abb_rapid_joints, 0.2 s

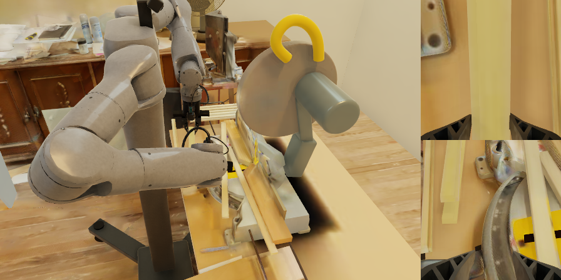R joints 9 29 -49 -135 25 5 44, 174 -164 144, 18 72 -67, 97 -25 0, 24. L joints 3 -32 42 -138 -35 59 -17, 169 151 62, -1 -4 -100, -99 15 1, 23. Camera 24 -890 793, 17 79 -59, 98 -21 0
T_ROB_R: MoveAbsJ [8.9,29.1,-49.1,-135.3,24.6,5.0,44.2], vmax, fine, tool0;
T_ROB_R: g_MoveTo 24.3;
T_ROB_L: MoveAbsJ [2.5,-31.8,42.2,-138.1,-35.2,59.4,-16.5], vmax, fine, tool0;
T_ROB_L: g_MoveTo 23.3;

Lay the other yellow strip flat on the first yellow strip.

T_ROB_R: g_MoveTo 24.0;
T_ROB_L: MoveAbsJ [4.9,-36.8,45.8,-134.4,-34.5,58.5,-12.0], vmax, fine, tool0;
T_ROB_L: g_MoveTo 0.0;
